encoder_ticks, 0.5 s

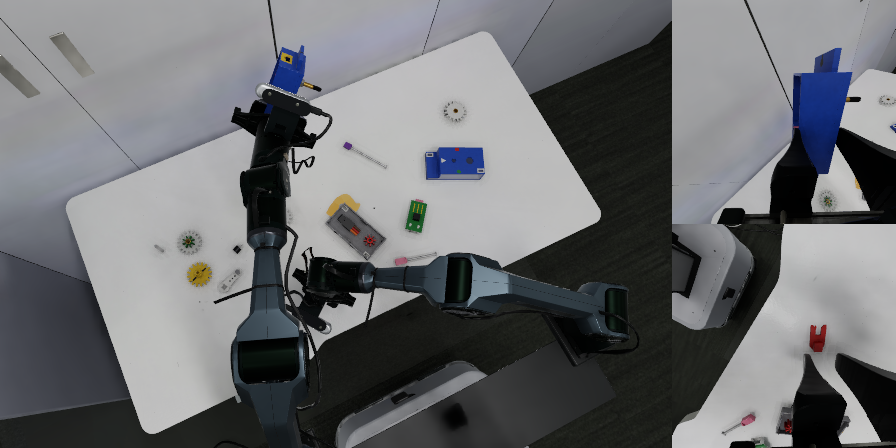R joints 56 160 -129 -3 63 -70, 279 121 43, 0 -1 -100, 79 61 -1, 35. L joints -21 119 -105 -12 19 36, 576 75 381, 77 -38 -51, -57 -76 -31, 46. Camera 132 192 1229, 23 -13 -96, -43 -90 2
2681,3863,582,2019,2766,1251,35,1806,3405,855,1913,2265,2461,46

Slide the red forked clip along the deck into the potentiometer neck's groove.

2684,3889,583,2018,2725,1250,35,1806,3405,855,1913,2265,2461,30
